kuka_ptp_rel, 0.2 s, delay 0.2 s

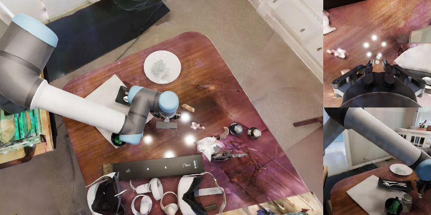R joints -213 -38 68 -121 -90 78, 720 -313 57, 0 0 -100, -93 36 0, 30. Camera 637 -489 948, 8 26 -96, 96 -29 0

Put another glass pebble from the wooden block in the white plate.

PTP_REL {A1 -0.08, A2 0.32, A3 0.02, A4 -0.34, A5 0.00, A6 -0.08}
